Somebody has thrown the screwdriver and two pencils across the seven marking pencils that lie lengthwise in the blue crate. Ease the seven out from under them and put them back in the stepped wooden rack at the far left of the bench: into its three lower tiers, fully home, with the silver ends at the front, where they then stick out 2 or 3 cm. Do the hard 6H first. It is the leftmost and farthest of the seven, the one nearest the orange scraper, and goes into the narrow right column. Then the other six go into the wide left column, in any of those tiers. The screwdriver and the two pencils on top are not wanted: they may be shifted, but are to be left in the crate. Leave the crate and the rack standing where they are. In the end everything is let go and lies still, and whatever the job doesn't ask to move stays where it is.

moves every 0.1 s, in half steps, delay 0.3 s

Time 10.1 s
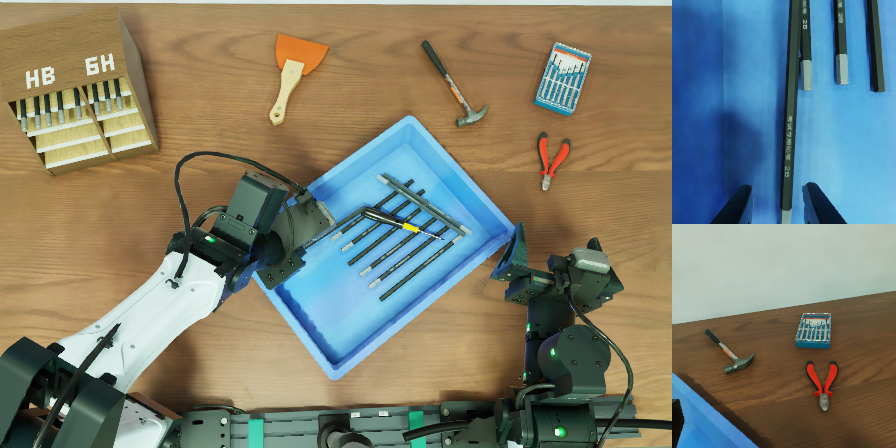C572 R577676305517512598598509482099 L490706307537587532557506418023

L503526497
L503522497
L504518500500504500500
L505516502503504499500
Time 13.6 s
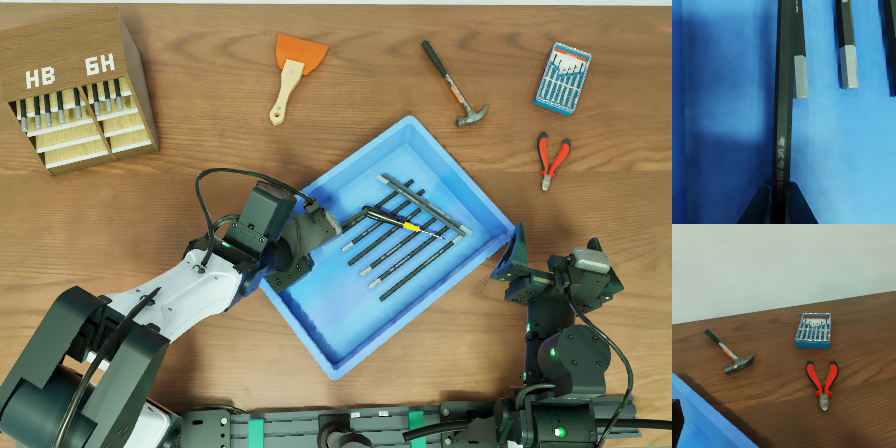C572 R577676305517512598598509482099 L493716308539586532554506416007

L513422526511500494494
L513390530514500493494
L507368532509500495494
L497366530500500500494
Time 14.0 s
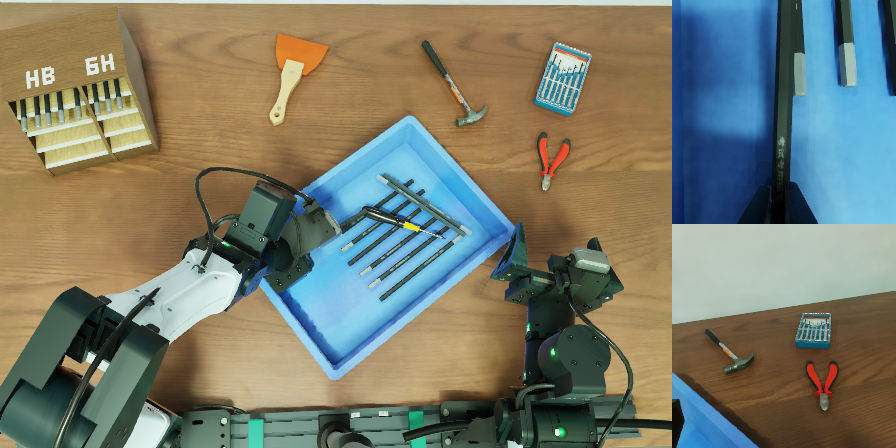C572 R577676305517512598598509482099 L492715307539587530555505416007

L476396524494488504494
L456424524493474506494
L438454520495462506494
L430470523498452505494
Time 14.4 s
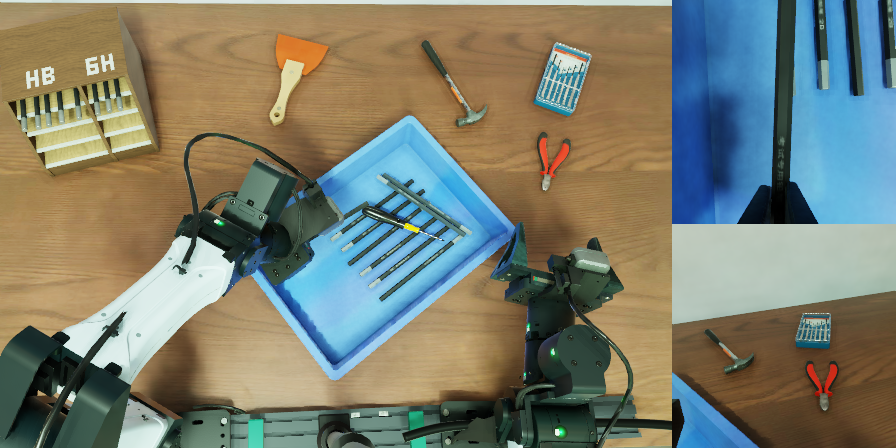C572 R577676305517512598598509482099 L492701306536590524555501417007

L422476526502446505494
L416480521501444507494
L413486513499442506494
L413492508497442507494
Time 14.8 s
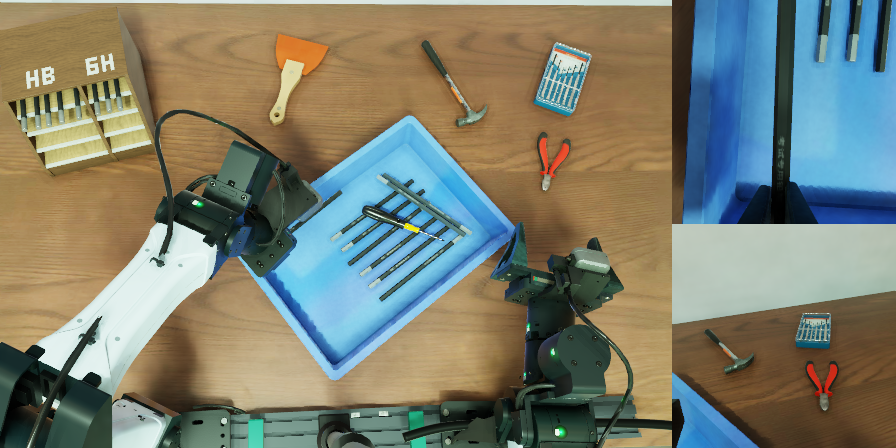C572 R577676305517512598598509482099 L483697307529593522569496428007

L413492508497442507494
L413492508498442508494
L412484515500442509494
L412476519503444508494
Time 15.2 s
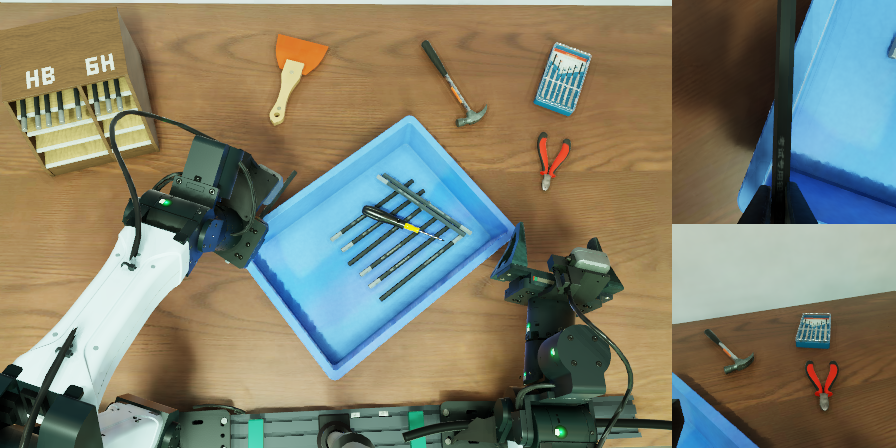C572 R577676305517512598598509482099 L472696309521594526586495450007

L412480519501444507494
L412482519500444509494
L414482520500444509494
L413480522502442510494
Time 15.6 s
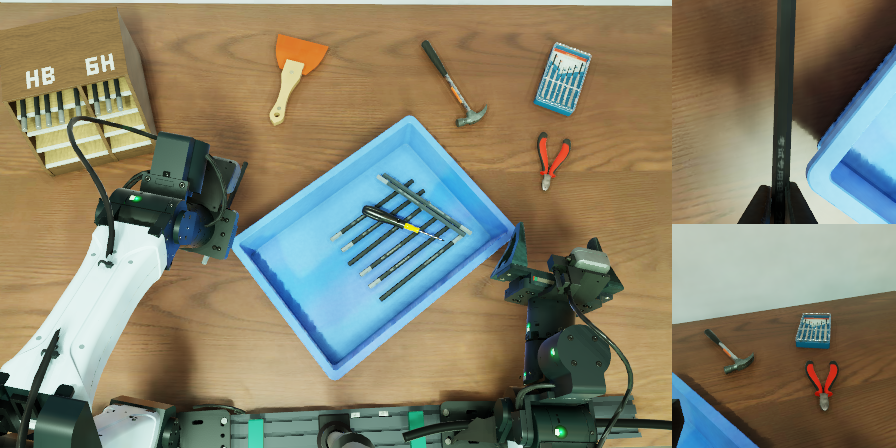C572 R577676305517512598598509482099 L460697310512596526597495476007

L412478524504444511494
L410478523504444511494
L426478523504456511494
L439480523502468510494
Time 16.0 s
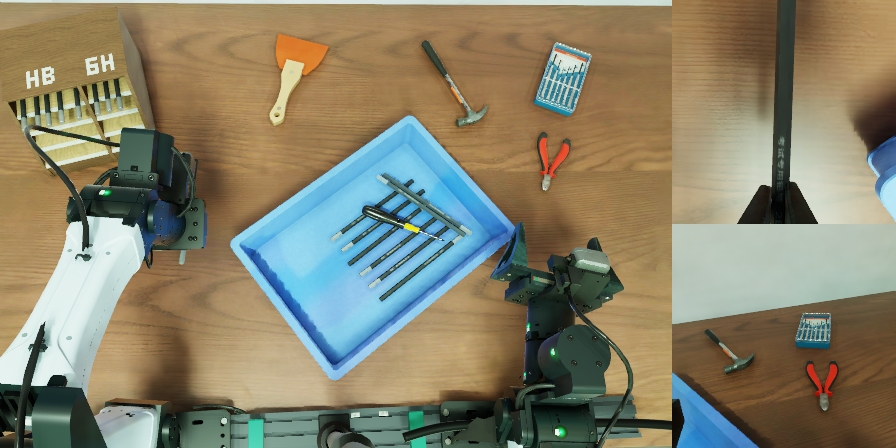C572 R577676305517512598598509482099 L449697310503597525600496504007

L453480525503482508494
L460478530504492506494
L461478533506496505494
L462478535508498506494
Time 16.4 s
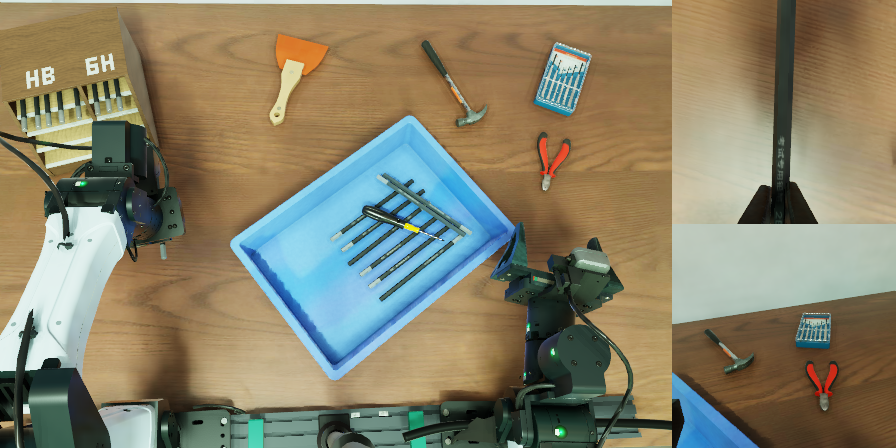C572 R577676305517512598598509482099 L440697312497597523597498524007

L462478535506502507494
L465476539507502508494
L472476533508502506494
L474478528506502505494
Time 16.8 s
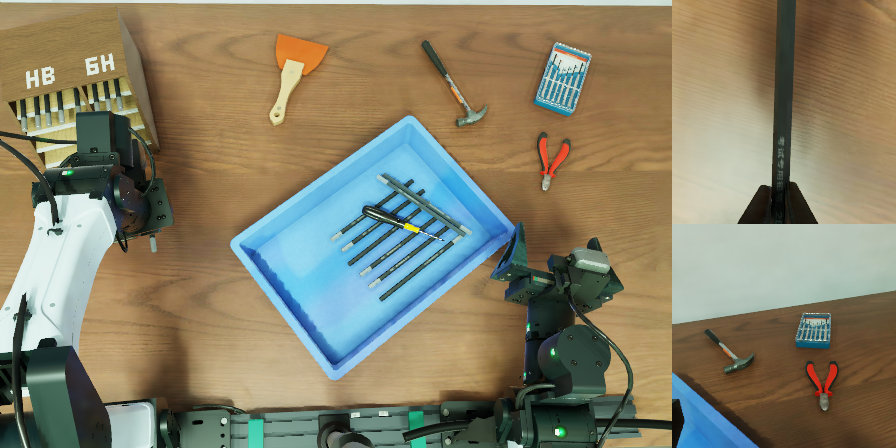C572 R577676305517512598598509482099 L436697314495597523596498528007

L471478529506502505494
L471478531506504505494
L478478525506504505494
L480484519505502504494
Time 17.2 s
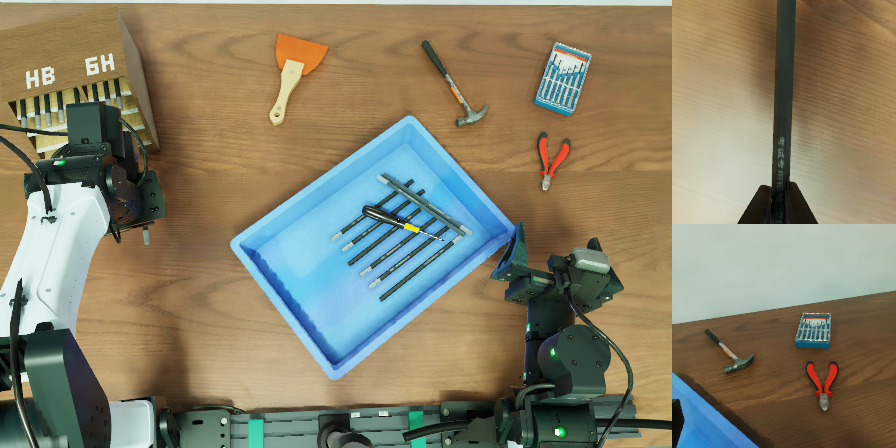C572 R577676305517512598598509482099 L433697317494597523596499528007

L481490518503502503494
L479492517
L481488518
L485482518505502504494
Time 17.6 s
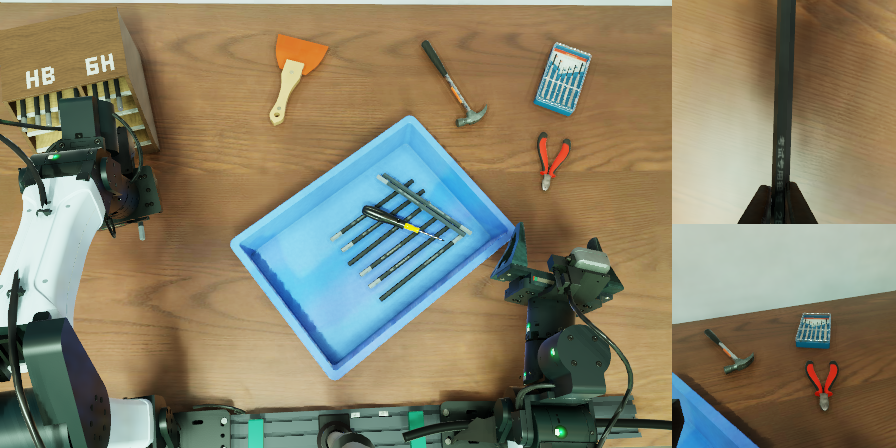C572 R577676305517512598598509482099 L431697318494597522596499528007

L485482518505502504494
L485480518505500502494
L488484512
L493492506
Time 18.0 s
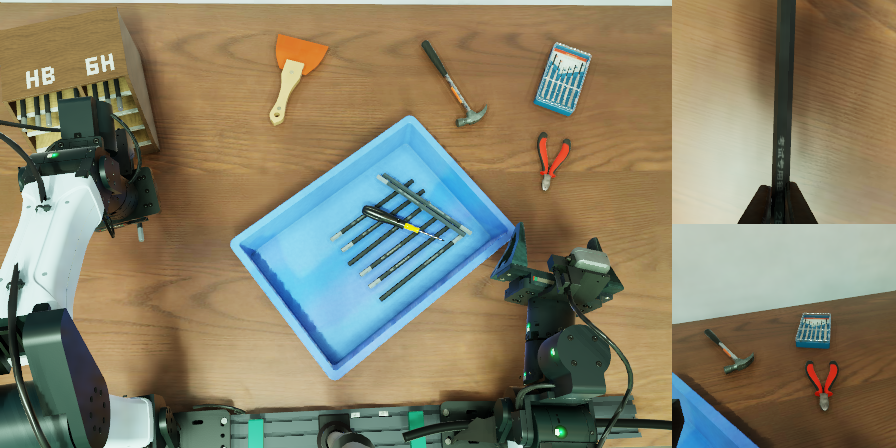C572 R577676305517512598598509482099 L431698318495598521596499528007

L497496501
hold
hold
hold
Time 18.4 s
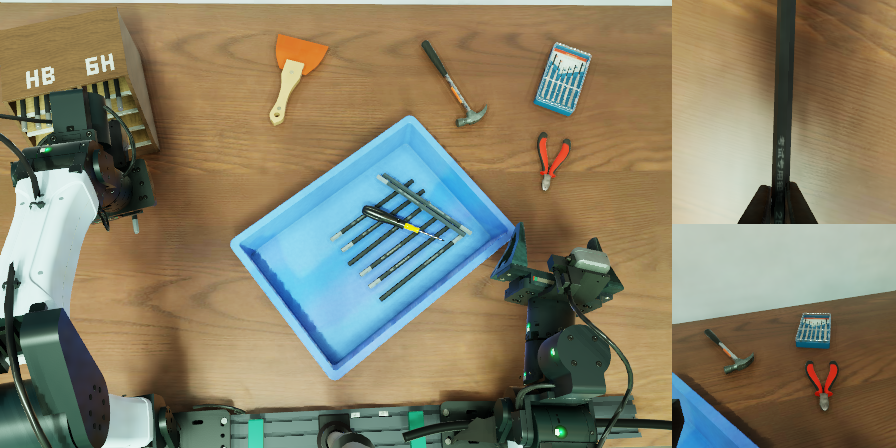C572 R577676305517512598598509482099 L429696321494597524596499528007

hold
L493502515500500504494
L487502529
L486510531498498504494
L488516525497498503494
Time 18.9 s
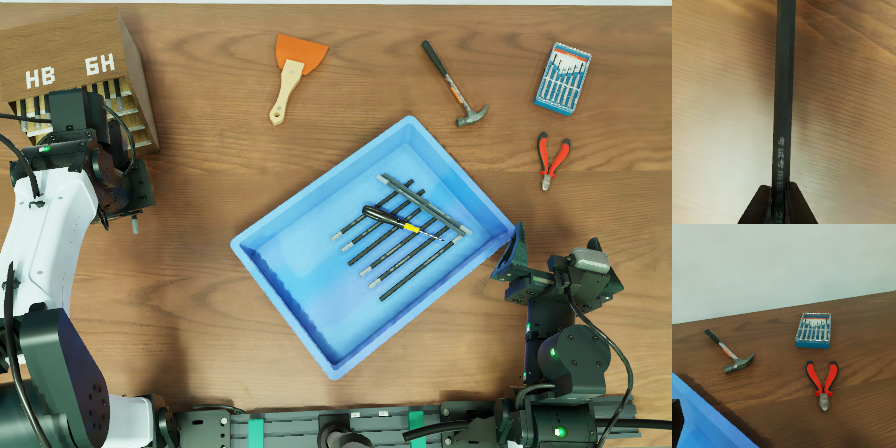C572 R577676305517512598598509482099 L429696321494597523596499528007

L487514523
L488508527
L486508535
L489510543500500500494
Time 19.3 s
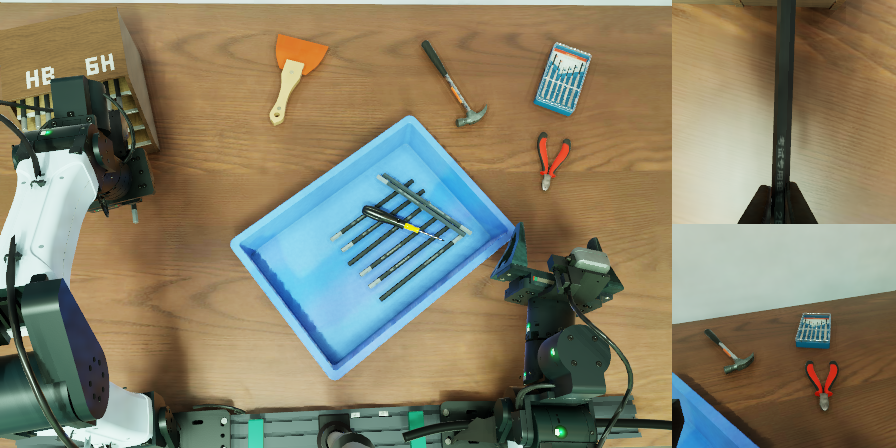C572 R577676305517512598598509482099 L428698325494597522596500528007

L486510546
L485508548
L491506529
L492506527
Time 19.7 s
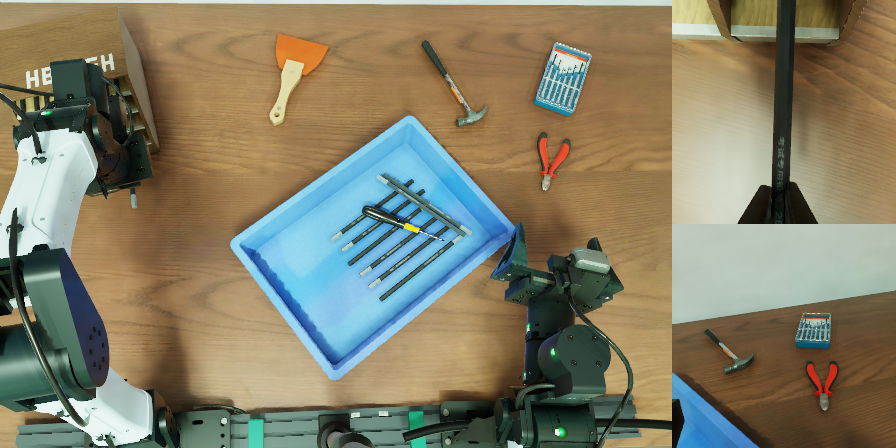C572 R577676305517512598598509482099 L426699332494597522596500528007

L493504525502500501494
L490506531
L494506519
L494504517
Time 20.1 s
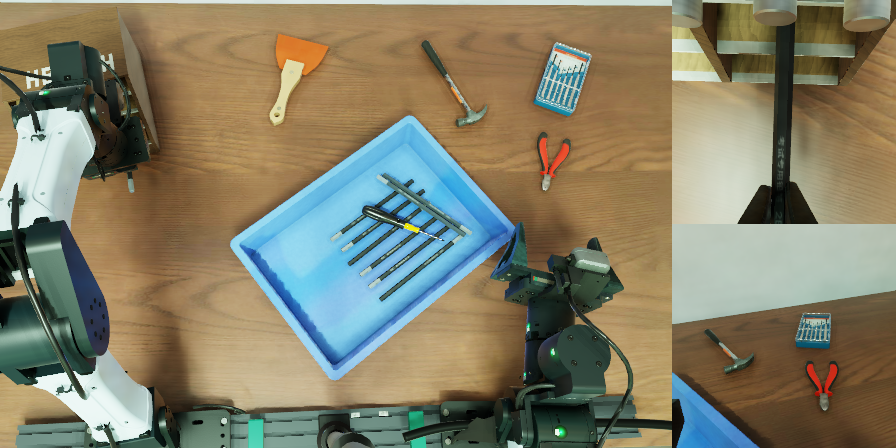C572 R577676305517512598598509482099 L424699338494597522596500528007

L494504517
L494504519
L493506515
L494506513
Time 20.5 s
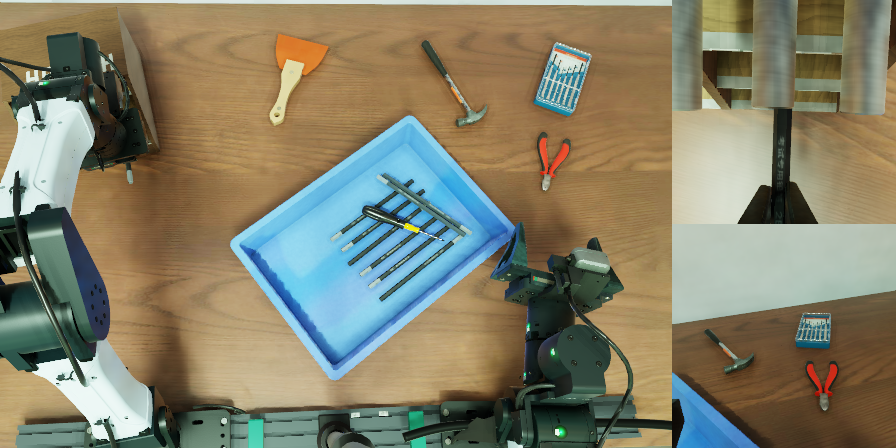C572 R577676305517512598598509482099 L423700342493597523596500528007

L496504514
L498504510
L499504506
hold
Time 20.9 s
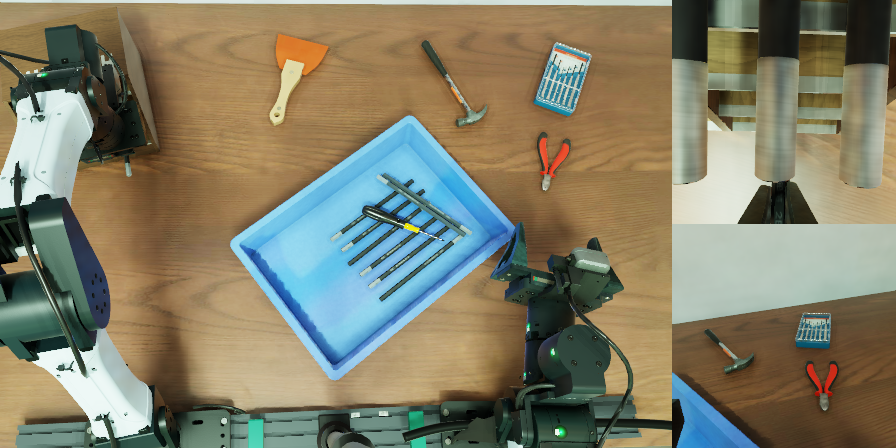C572 R577676305517512598598509482099 L422700345493597523596500529007

hold
L501504498
L501504498
hold
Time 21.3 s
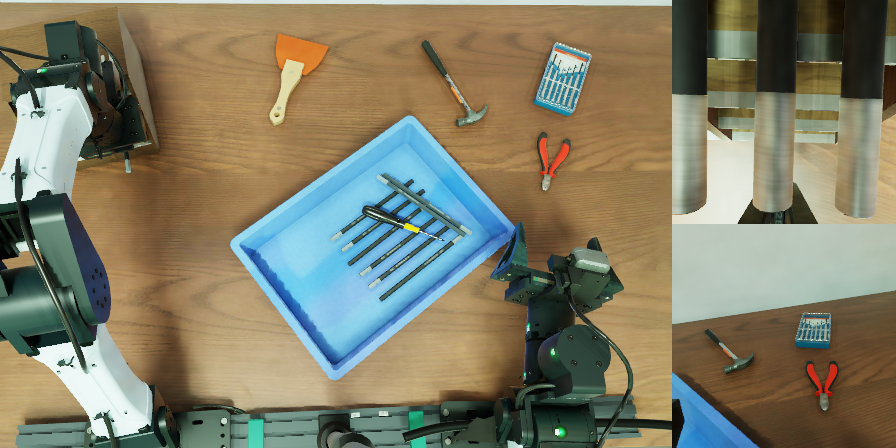C572 R577676305517512598598509482099 L422700346493597523596500529007

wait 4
L500502500
hold
L498504508
L496506514
L497506512
L498504505
L499502502500500500514
L499502502500500500511
L498502499500500500508
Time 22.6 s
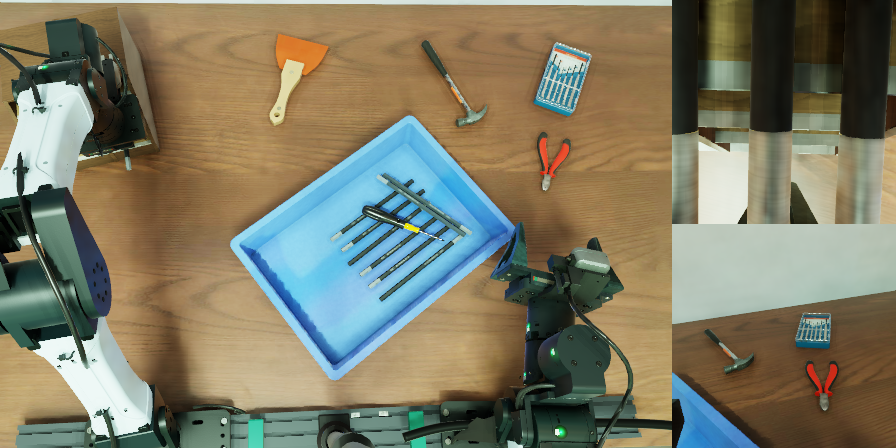C572 R577676305517512598598509482099 L422701347493597523596500528007

hold
hold
hold
L502500492
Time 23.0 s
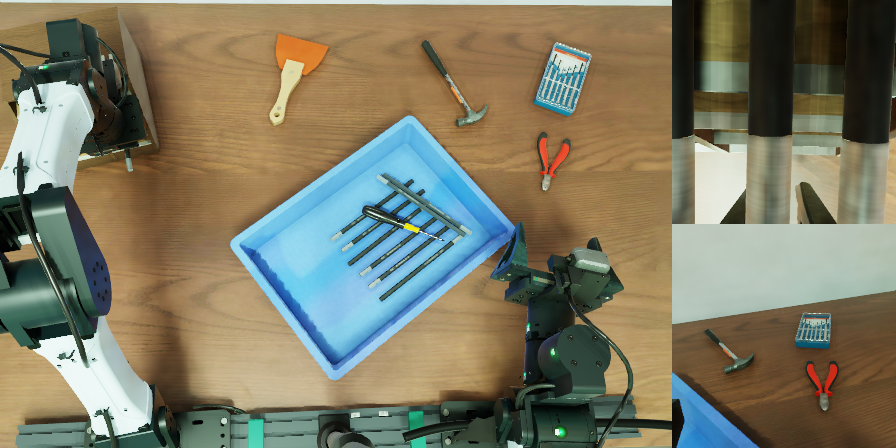C572 R577676305517512598598509482099 L422701347493597523596500528018

L504500482
L508500473503498503500
L511498466505498504500
L513486462509498504500
L513484462511498505500
L513480466513498506500
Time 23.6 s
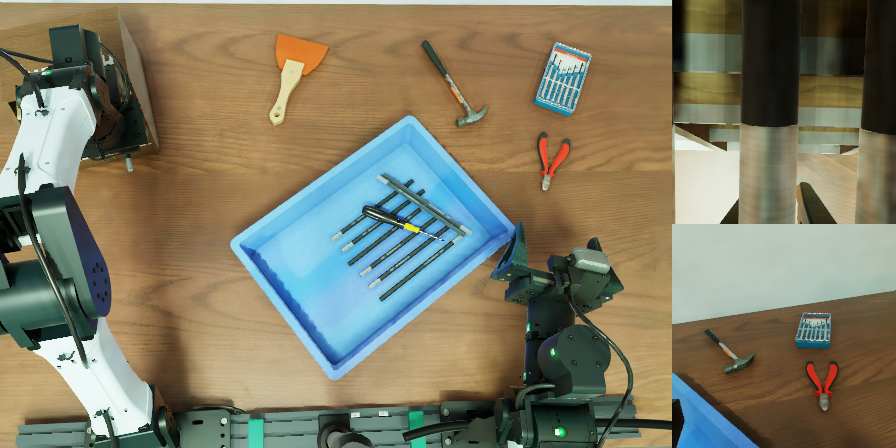C572 R577676305517512598598509482099 L422703346493597523596500528018

L512480468513498506500
L512482475511498505500
L511486476509498504500
L511486476509498504500
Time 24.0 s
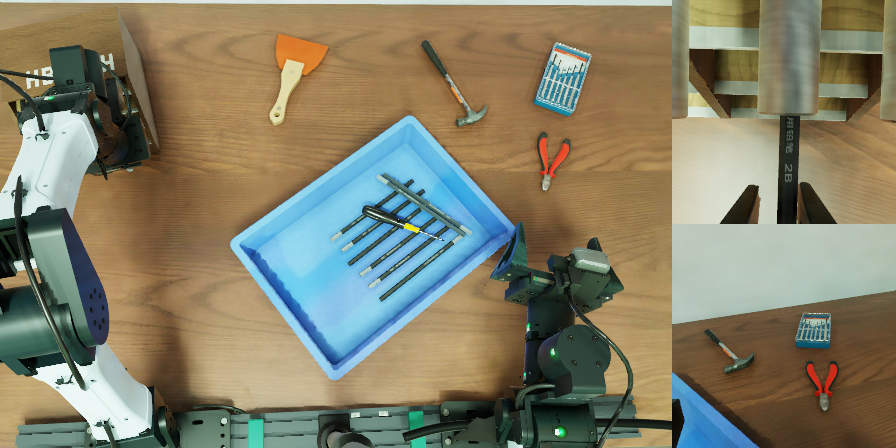C572 R577676305517512598598509482099 L423703341492596528596500528018

L512488475509498504500
L511486481507498503500
L510484483509498504500
L509484484514498504500
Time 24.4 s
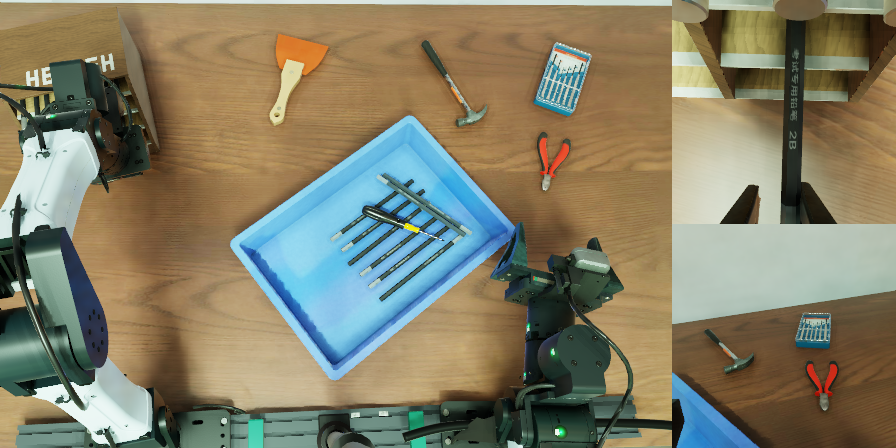C572 R577676305517512598598509482099 L423703338491595531596500528018

L509486484512498503500
L508486486507498503500
L509490491
L508490493
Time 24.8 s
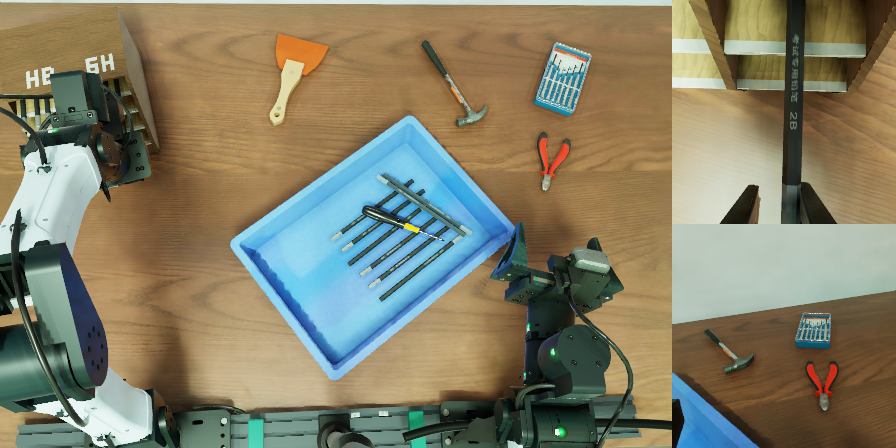C572 R577676305517512598598509482099 L424702337490593535596500528018

L508490493
L508490493
L505492494
L502494496
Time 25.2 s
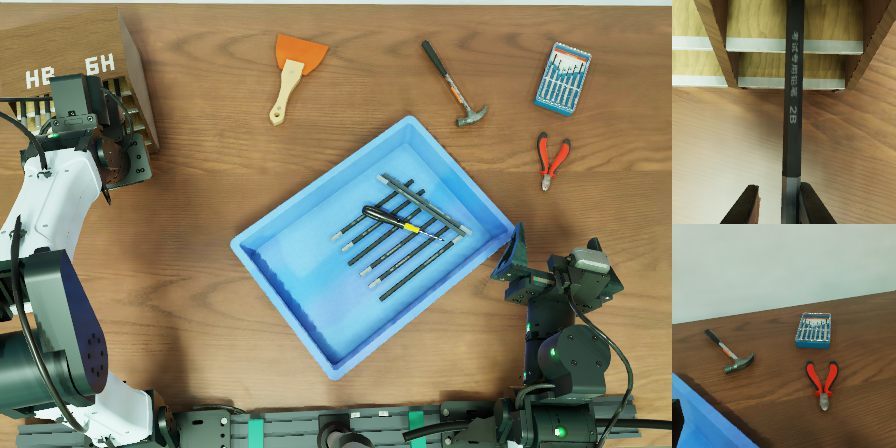C572 R577676305517512598598509482099 L424702336489593536596500528018

hold
hold
hold
hold
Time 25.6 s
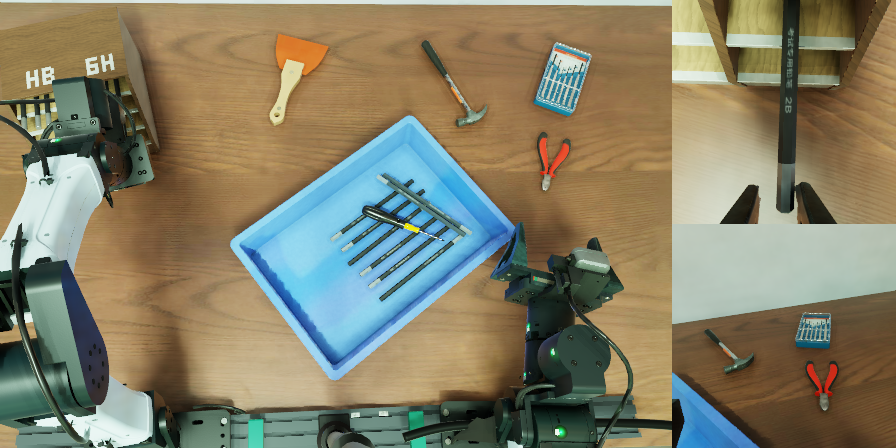C572 R577676305517512598598509482099 L425700335488592538596500529018

hold
L500500500501500498483
L500500500500500500483
L500500500500500500494
L500500500500500500494
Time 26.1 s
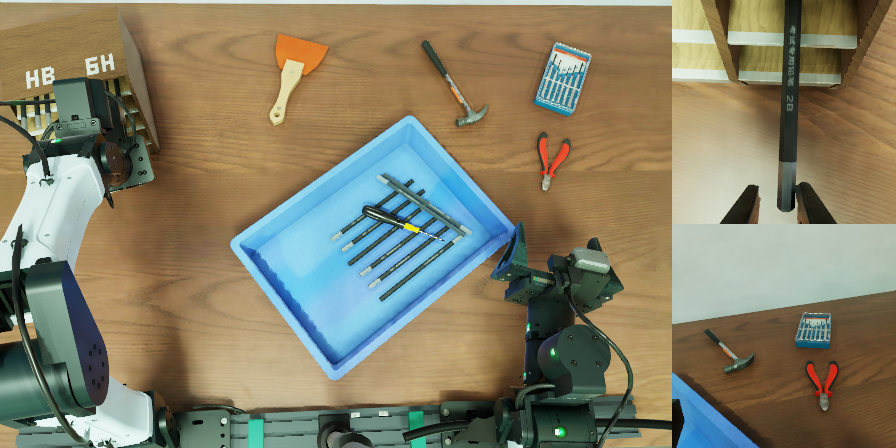C572 R577676305517512598598509482099 L425700335488592538596500529012

L502500501500500500494
L498498508
L496498518
L491500533501502498494
L485500548
L482506558
L482510558
L481512555
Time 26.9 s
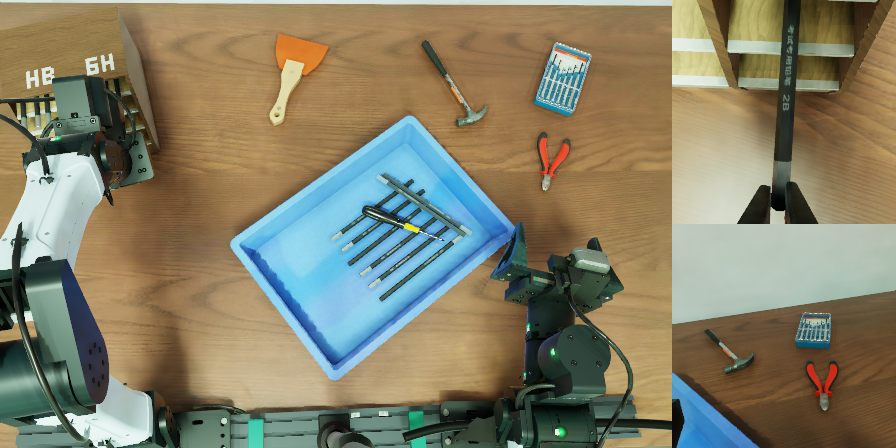C572 R577676305517512598598509482099 L424700337488591539596500529007

L480512553
L483510536
L486508522
L492508507
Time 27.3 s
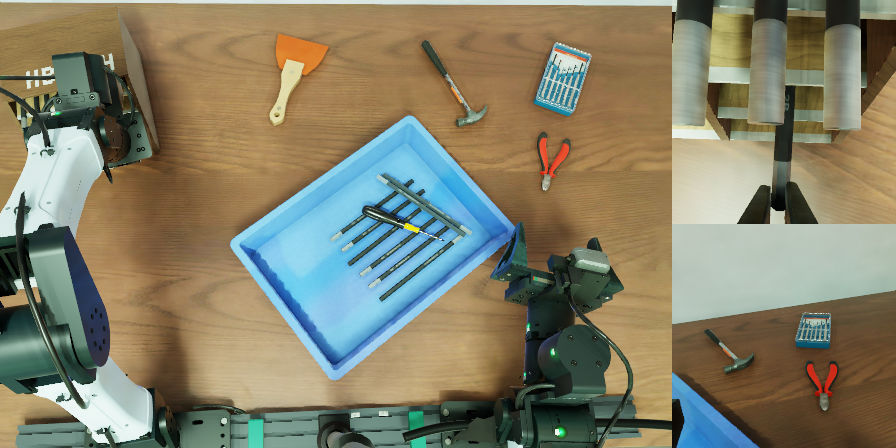C572 R577676305517512598598509482099 L423700345488591539596500529007

L495506502496500498494
L495508502496500498514
L495508502496500498511
L494508504498500499508
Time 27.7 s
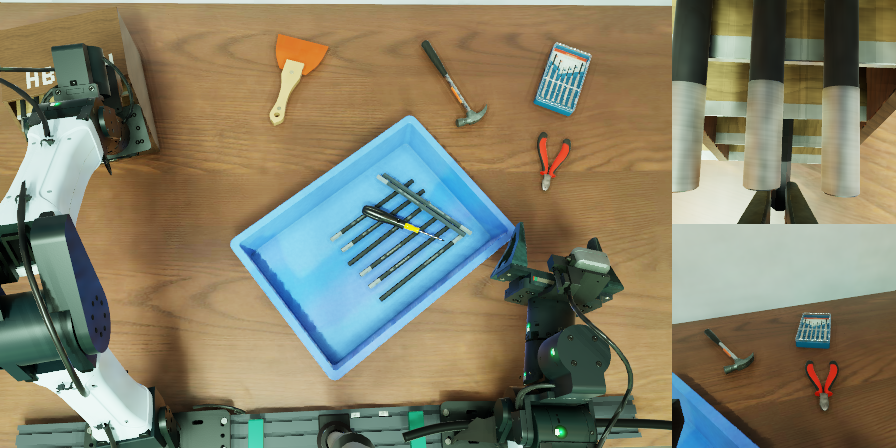C572 R577676305517512598598509482099 L422701348488591539596500529007

L496508505
L497508503
L497508503
L500502491
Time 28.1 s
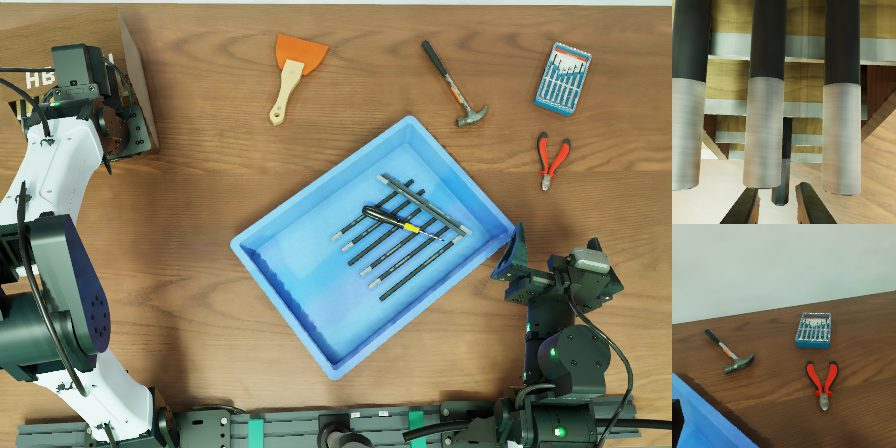C572 R577676305517512598598509482099 L422701347488591539596500529018

L504496477
L512484455498502499500
L520470437
L543462439503514499500
L561464449505526498500
L578484454505536498500
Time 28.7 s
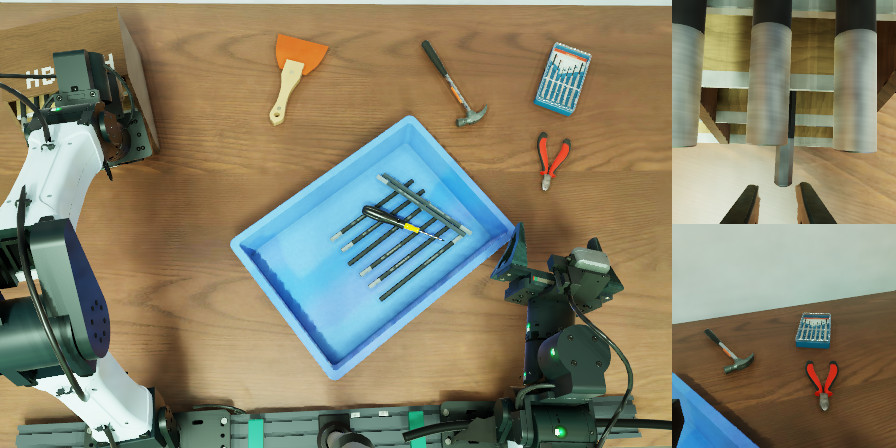C572 R577676305517512598598509482099 L423701343488592537596501529018

L590496457504540495500
L592498463506542496500
L591494465508542497500
L589494464508542497500
